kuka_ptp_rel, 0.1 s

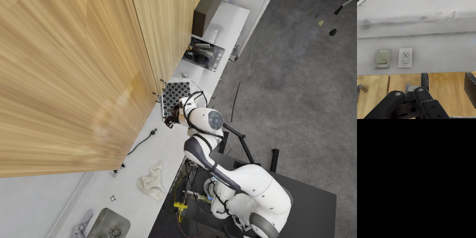R joints -2 -31 -27 -118 0 128 -21, 464 -290 565, 64 -11 -76, 17 99 -1, 44. Camera 317 -65 1337, 10 -28 -96, -94 -35 0

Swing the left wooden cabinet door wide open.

PTP_REL {A1 0.33, A2 1.16, A3 -0.89, A4 1.32, A5 1.01, A6 0.84, A7 -0.46}
GRIP(44.1)
